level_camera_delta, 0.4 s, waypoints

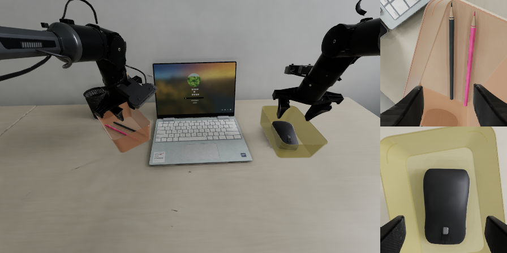R 307 292 402, 3 98 21, 99 1 -15, 74. L -202 293 426, -12 96 27, -48 18 -86, 48. Camera 392, -1 64 77, 100 1 0

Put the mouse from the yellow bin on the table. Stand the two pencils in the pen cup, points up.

R501575502485502501499 L494584497483502497499
